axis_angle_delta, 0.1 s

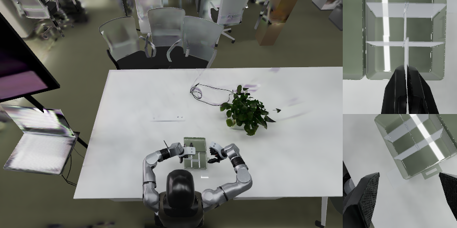R 262 -202 148, 1 57 -82, 82 -48 -32, 64. L 291 -64 88, -3 -43 -90, -100 5 1, 1. Camera -89 29 1192, 55 1 -83, 0 -100 -2

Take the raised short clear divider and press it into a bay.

right rotation: 0.47 -0.88 0.07 0.1; gripper: 6.5
left position: -0.1 -0.3 0.0; rotation: -1.00 0.06 0.02 2.1; gripper: 0.0
